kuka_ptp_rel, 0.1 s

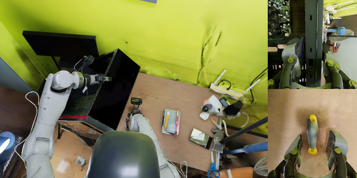R joints -59 -97 61 -56 -72 26 43, 515 -10 30, 52 13 -84, 2 -99 -14, 50. L joints 38 -60 -69 -80 2 17 -71, 567 142 390, 39 -74 -54, -14 -63 76, 28. Camera 70 -29 1368, 42 3 -91, 9 -100 1

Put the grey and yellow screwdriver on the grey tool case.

R: PTP_REL {A1 0.24, A2 -0.35, A3 0.17, A4 0.96, A5 0.05, A6 0.09, A7 -0.67}
R: GRIP(50.7)
L: GRIP(0.0)
